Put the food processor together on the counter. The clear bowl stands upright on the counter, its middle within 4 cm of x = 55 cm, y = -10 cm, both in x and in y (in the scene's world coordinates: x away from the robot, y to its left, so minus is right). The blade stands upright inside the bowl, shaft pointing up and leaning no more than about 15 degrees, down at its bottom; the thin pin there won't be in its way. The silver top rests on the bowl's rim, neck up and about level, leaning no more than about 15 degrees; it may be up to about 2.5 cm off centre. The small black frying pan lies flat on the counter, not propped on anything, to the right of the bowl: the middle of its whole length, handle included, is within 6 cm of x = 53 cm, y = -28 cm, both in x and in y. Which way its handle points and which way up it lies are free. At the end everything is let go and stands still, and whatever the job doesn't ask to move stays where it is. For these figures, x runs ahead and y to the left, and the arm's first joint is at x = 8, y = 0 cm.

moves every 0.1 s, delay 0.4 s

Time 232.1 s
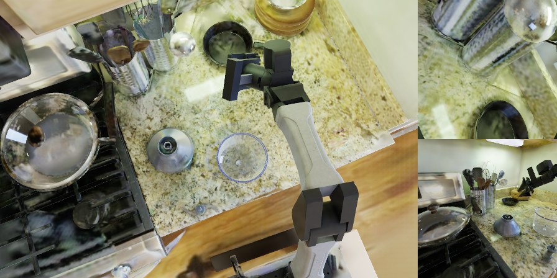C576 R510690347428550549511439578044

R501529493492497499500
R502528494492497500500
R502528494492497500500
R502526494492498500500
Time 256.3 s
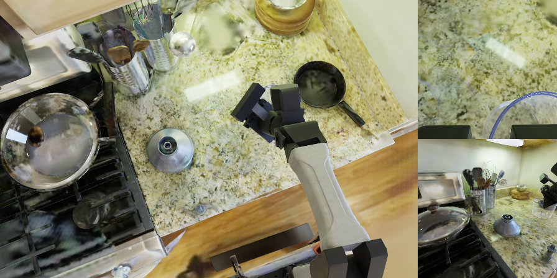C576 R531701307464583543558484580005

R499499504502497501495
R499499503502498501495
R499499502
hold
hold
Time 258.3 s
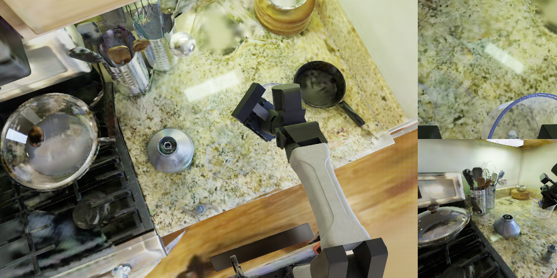C576 R531701308462581544556482581030

R489468446495501502500
R484480445495501502500
R484495443493502502500
R485504444492504501500
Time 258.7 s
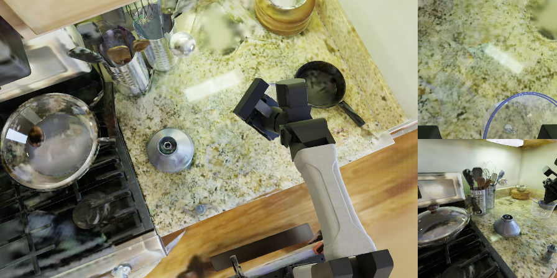C576 R531689304462581544556483581030

R487505447493505501500
R488503450494505501500
R488502452495506501500
R488502453496506501500
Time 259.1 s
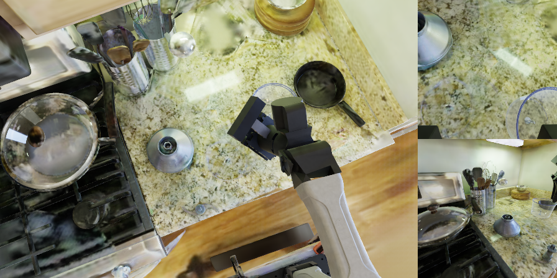C576 R526685291458581541554485583030

R488504453496506501500
R489504454496506501500
R489504457497507501500
R488504458497507501500
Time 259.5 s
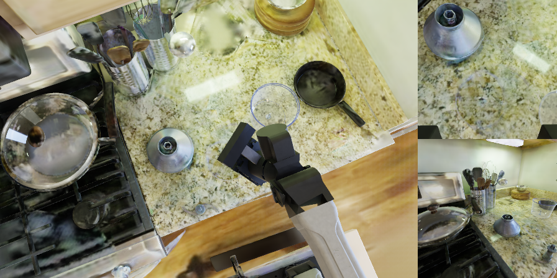C576 R519687274456582536553491584030

R488504458497507501500
R489504462498508501500
R494502474499508501500
R496501479499508501500
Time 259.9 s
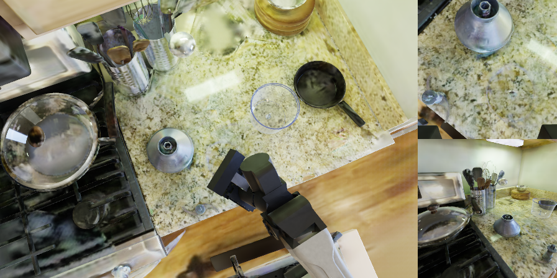C576 R514689261455583532552495585030

R496501484499508501500
R495501482500507501500
R496500484500506501500
R498499488501506502500
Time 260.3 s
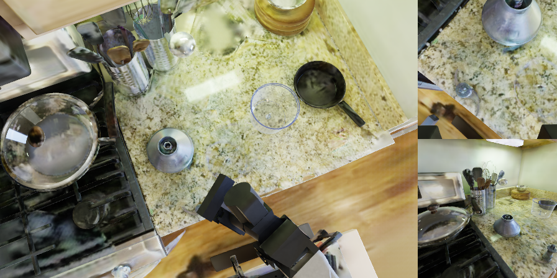C576 R509691249454584530552498585030

R499498492501506502500
R499499492501506501500
R497498493501505501500
R497499493501505501500
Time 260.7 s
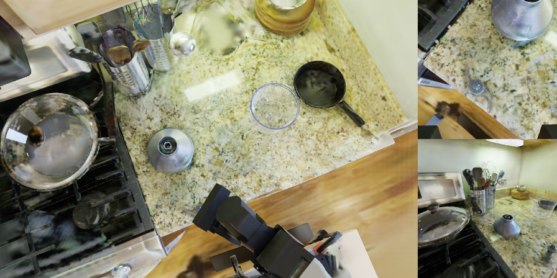C576 R507693243455585529554500584030

R498499493501505502500
R500498496501505502500
R500497499502505502500
R500495501502504502500
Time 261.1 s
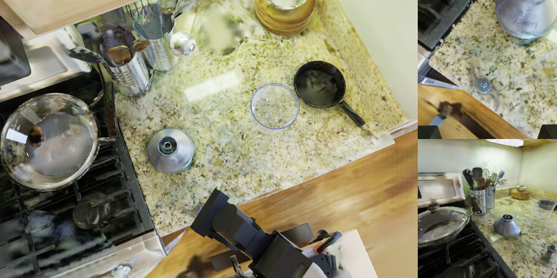C576 R506693240455585529555501584030

R500496501502504502500
R500496501502503502500
R500496501502503502500
R500497501502503501500
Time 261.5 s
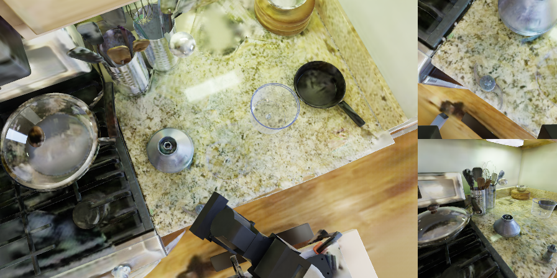C576 R506694239456585528556501583030

R500498501
hold
hold
hold
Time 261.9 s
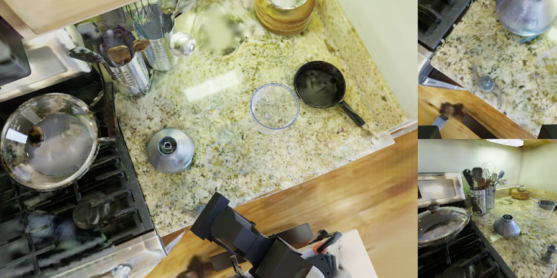C576 R506693239455584530557501582030

R490509506500499500523
R480519511500499500523
R480521511500499500512
R475526514
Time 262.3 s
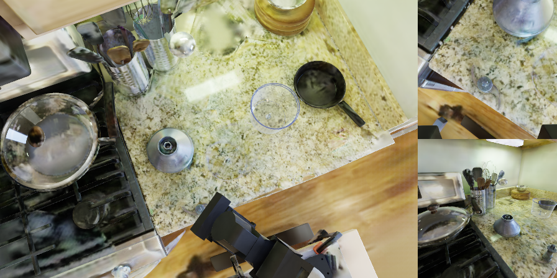C576 R506693239456584532559500581030

R474524516
R472523518
R478519513
R481515511
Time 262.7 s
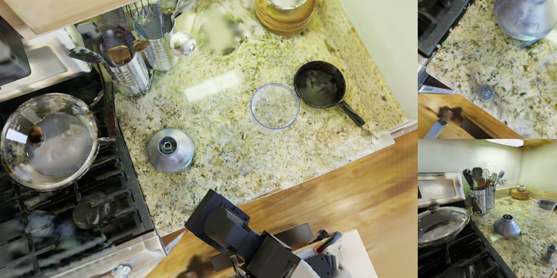C576 R502698242456584531558500581051

R484513510
R485514509
R488515508
R492512505
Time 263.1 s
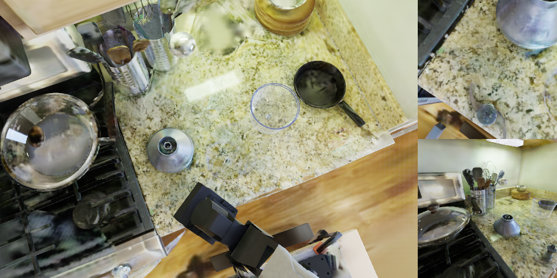C576 R496704246456584532558500581051

R493511504
R494511504
R493513504
R493513504
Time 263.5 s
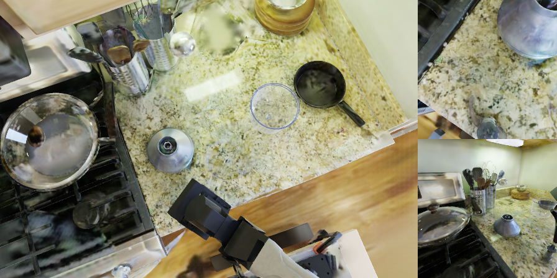C576 R492707248454583533558500581051

R494512504
R496509502
R497507501
R498506501
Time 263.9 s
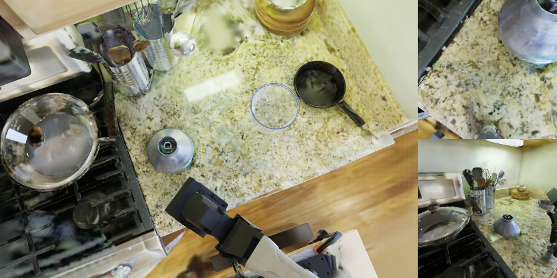C576 R490708249454583533558500581051

R499507500
R499507500
R499507500
R500506500
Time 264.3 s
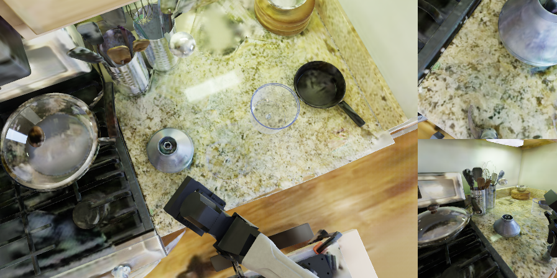C576 R489709250454582533558500581051

R499503500
hold
hold
hold
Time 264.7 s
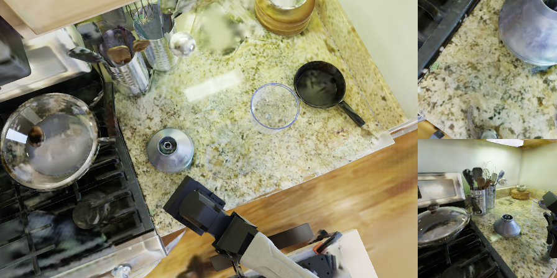C576 R489710250455583532558500581051

hold
R499498500
hold
hold
R499498500
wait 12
R500500500500500500460
R500500500500500500460
R500500500500500500462
R500500500500500500478
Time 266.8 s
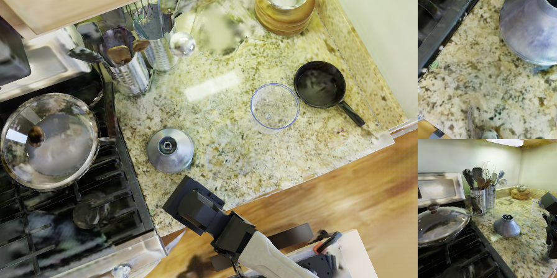C576 R489711250455584532558500581051

R501500500500500500478
R501500500500500500478
R501481500500502500490
R501462501
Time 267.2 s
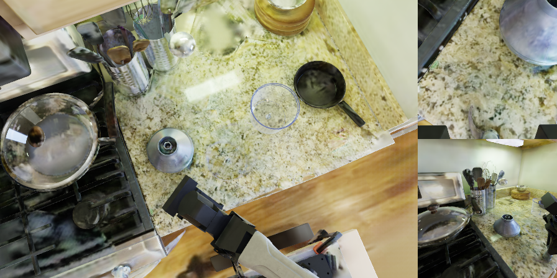C576 R489711250455584532558500581023

R511447514500507500490
R524444524500512500490
R537458528498514498490
R543473527496514496490
R541482523495511495490
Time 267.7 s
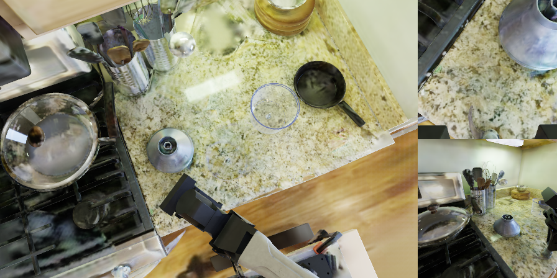C576 R486702252454582533558500581023

R530491512496507495490
R526491514496505496490
R526493518495505496490
R530490526495507497490
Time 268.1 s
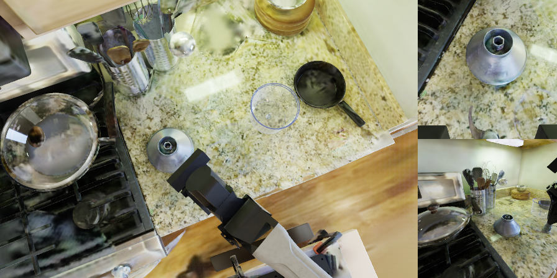C576 R495688264459581542571500570023

R524494520496505497490
R523496517495504498490
R523497518495504498490
R527494525495506498490
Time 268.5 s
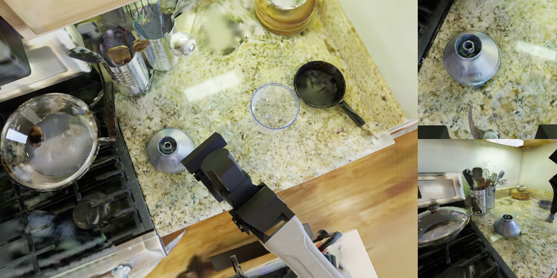C576 R501683270463581545576499565023

R523497519495504498490
R522498519495504499490
R523500520495504499490
R527500527495506499490
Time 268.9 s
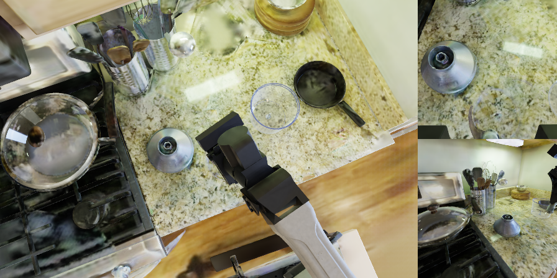C576 R509678281468581549583499556023

R522502520495504499490
R521503519495504499490
R522504520495504500490
R527503528495506500490
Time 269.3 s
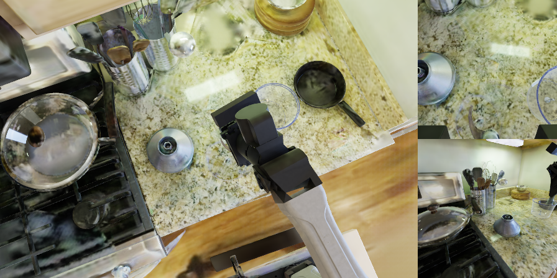C576 R516674290472581551587499549023

R523505521495505500490
R522507521495505500490
R523508521495505500490
R526507527495506500490
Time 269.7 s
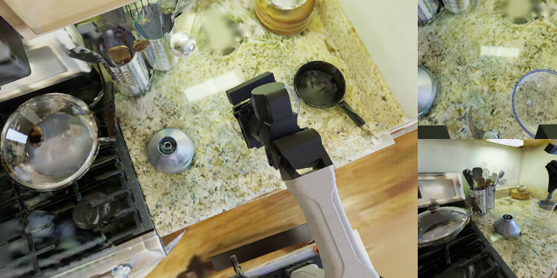C576 R522673298476582553590499544023

R523508522495505500490
R520510517495504500490
R516511511495503500490
R515510511495503500490
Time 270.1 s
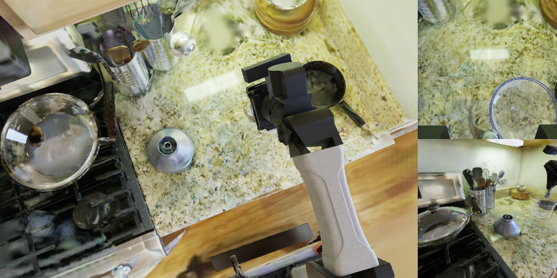C576 R530672309481581555594499535023

R515510511495503500490
R514510509495503500490
R512511505495502500490
R512511503495502500490
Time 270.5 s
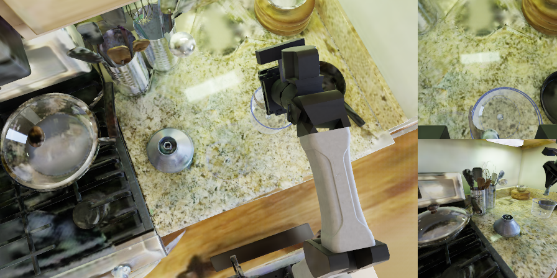C576 R535672315484582556595499530023

R511511503495502500490
R511510505495502500490
R511511505495502500490
R510511502495502500490
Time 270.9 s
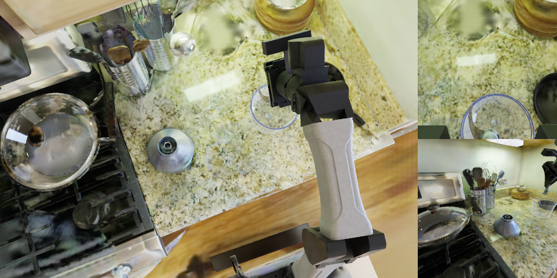C576 R537672319485582556596499527023

R509512498495501500490
R507511497495501500490
R506510497496501501490
R506510497496501501490
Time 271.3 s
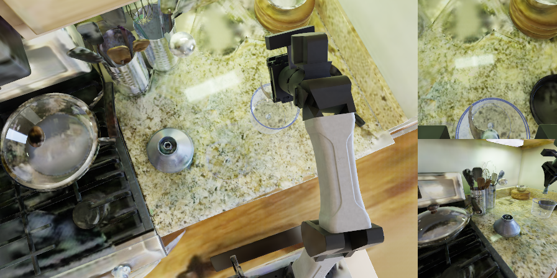C576 R539672321486582556597499526023

R506510497496501500490
R505510497496500500490
R502510497496500501490
R500509497496499501490
R499508498497499500490
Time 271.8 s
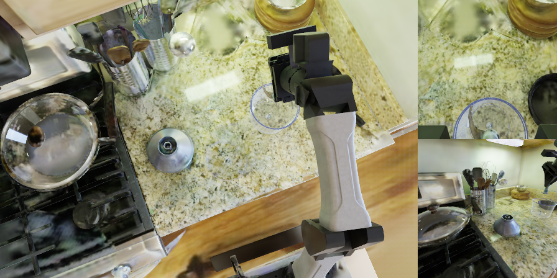C576 R540672321487582556597499525023

R499506498
R499503499
hold
R499498501
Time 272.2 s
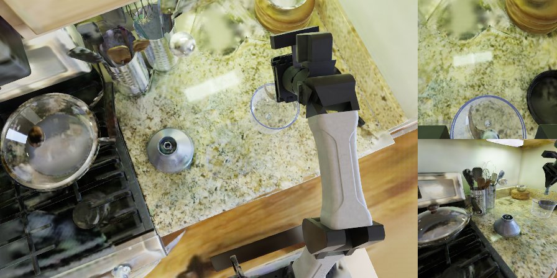C576 R541674321487583553597500524023

R499497501
R499498501
R499498501
R499497501
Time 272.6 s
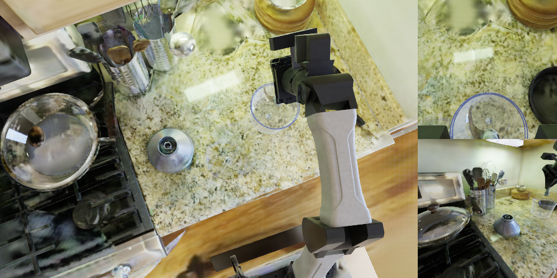C576 R541676320487584552597500525023

R499498501
R499498501
R500498501
R500498501
R500498501
R500498501
R500498501
R500498501
R500510503
R500521505
R500535506
R499536506503500501490
R499529509507500501490
R498521512511500502490
R498513513513500502490
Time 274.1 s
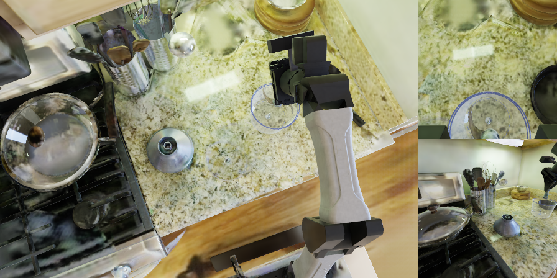C576 R541684320487587547597501525023

R498508513513500502490
R498501513512500502490
R498499513511500501490
R498497512511500501490
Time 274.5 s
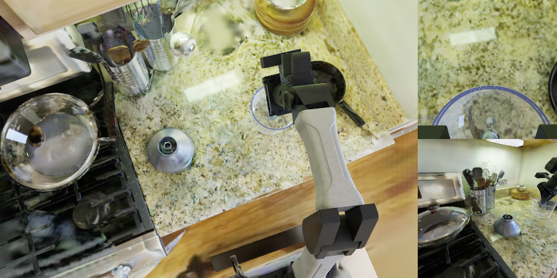C576 R541702318488589543597501525023

R499496509509500501490
R499496507508500501490
R499494507508500501490
R499495507508500501490
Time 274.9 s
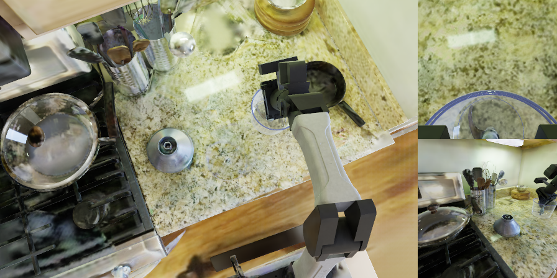C576 R541707320487588546597501525023

R500496505507500501490
R500498502506500501490
R500500499505500501490
R500502497504500501490
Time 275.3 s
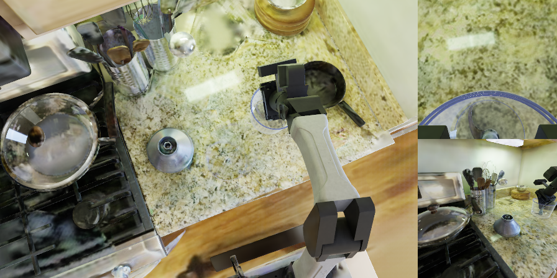C576 R541710321487586549597501525023

R500502497
R500502497
R500502497
R500502498
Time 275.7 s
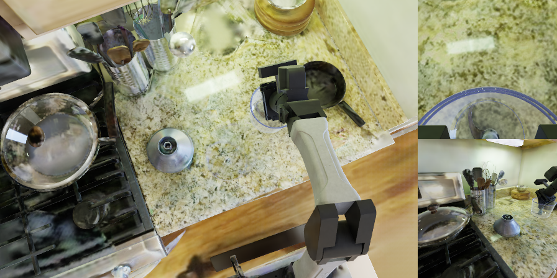C576 R541710321487585551597500525023

R500502498
R500502497
R500502498
R500502498
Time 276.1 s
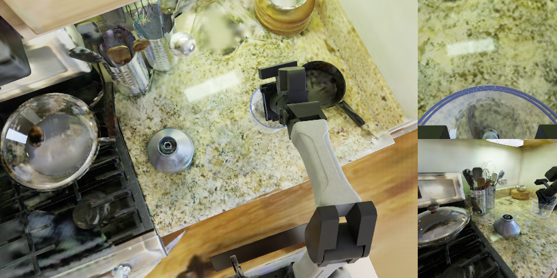C576 R541710321487584552597500525023

R500502498
R500502498
R500502498
R500502498499500500514
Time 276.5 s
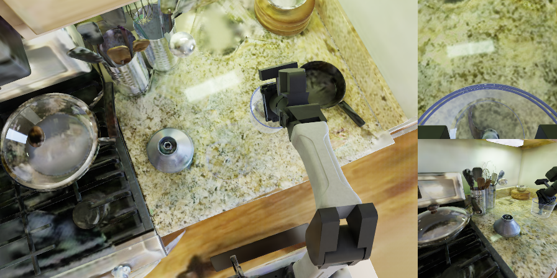C576 R541710321486583554597500525023

R500502498499500500512
R500502498499500500511
hold
hold
hold
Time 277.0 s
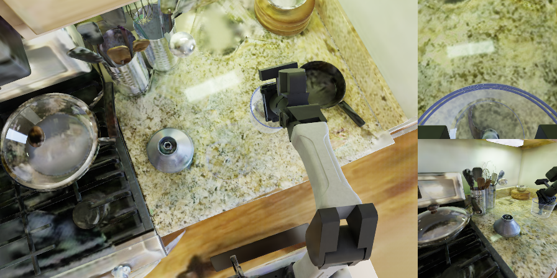C576 R541710320486583553597500525037

hold
hold
R500481502
R499463503
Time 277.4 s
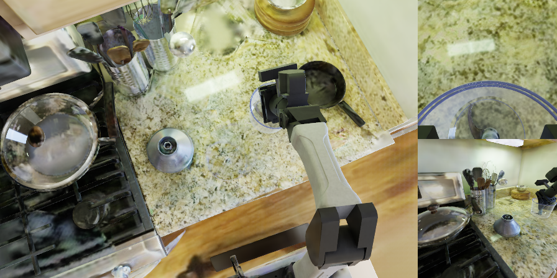C576 R541711320486584553597500525032

R497443504
R494433503502499501500
R483450489500498501500
R474472474498498500500
R465486463496497500500
R461488462498498501500
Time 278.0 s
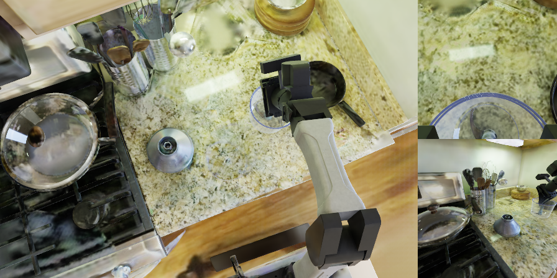C576 R540696324486581557597499525032

R464487465501500501500
R468487468503502501500
R469488472504503500500
R468487477506504500500
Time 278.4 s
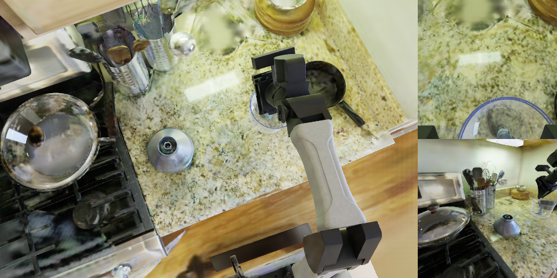C576 R530690318480581555595501532032

R468487480507504501500
R468487481508504501500
R468486482509504502500
R467486483509504502500
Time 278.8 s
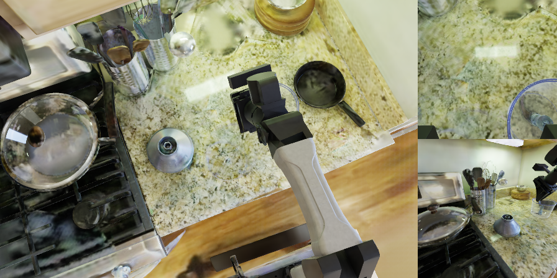C576 R519689307478582552593502536032

R467486483509504502500
R467487483509505503500
R468488482509505503500
R468488482508505503500
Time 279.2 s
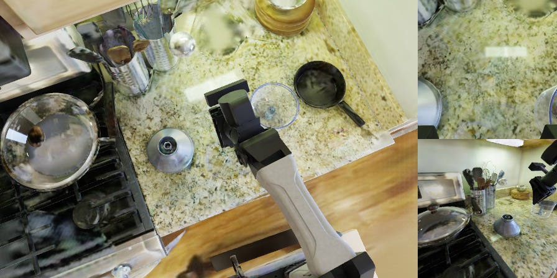C576 R505689298475581553592501540032

R467488482509505503500
R469488484509505503500
R479489491508505503500
R484489494507506503500
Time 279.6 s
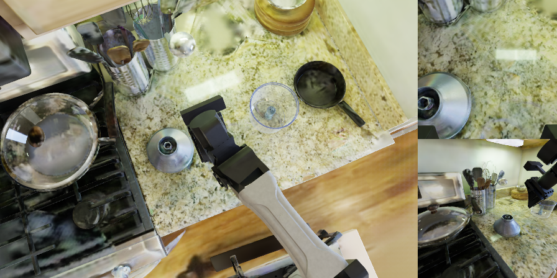C576 R493689290473579555590500543032

R487490496506506503500
R487491496506506503500
R485491495506504503500
R487491497505504503500
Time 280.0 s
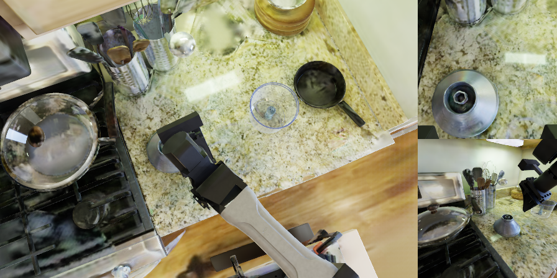C576 R484688283472577557589500545032

R490492500505505503500
R491492501505505503500
R490493501505504503500
R489493501505504503500
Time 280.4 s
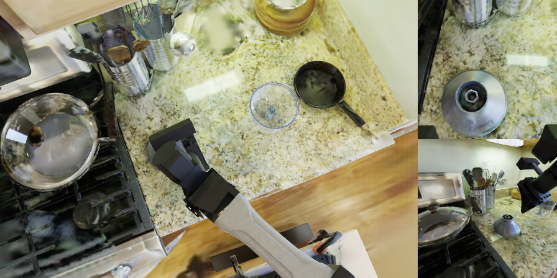C576 R480688280471576559590499545032

R490493501505504502500
R492494503504504502500
R494494505504504502500
R496494506504505502500
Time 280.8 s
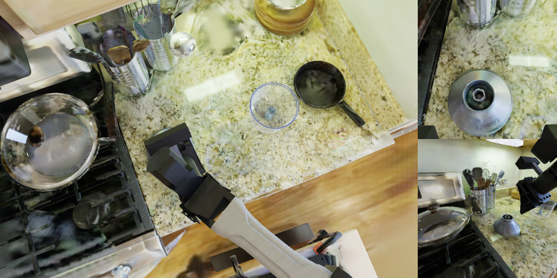C576 R478687278471575560589499545032

R496494506504505502500
R496494506504504502500
R496494506504504502500
R496495505503503502500
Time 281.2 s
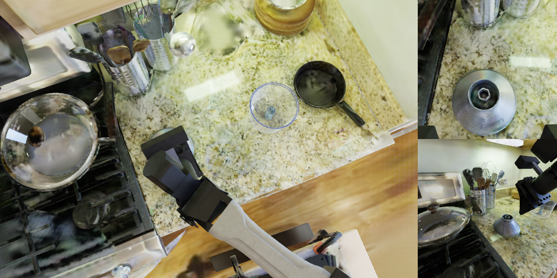C576 R477687278471574560589499545032

R496496504502502502500
R497497503
R498498502
R498499501
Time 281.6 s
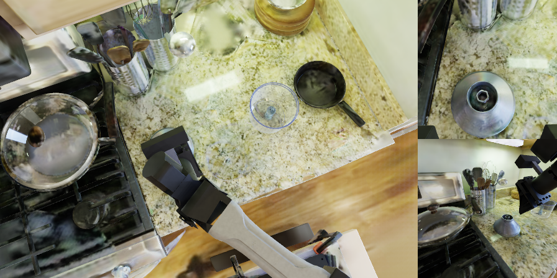C576 R477687278472573562591499542032

hold
hold
hold
hold
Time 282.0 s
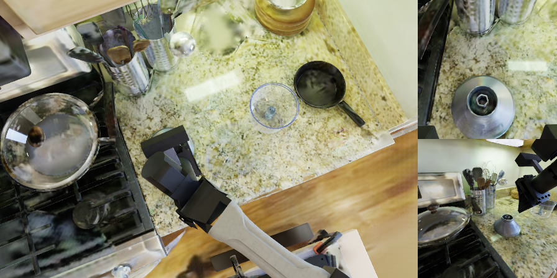C576 R476686279472572564591500541032

R492507511500500500540
R485513522500500500540
R486512521500500500528
R487516522500499499507
R490514523
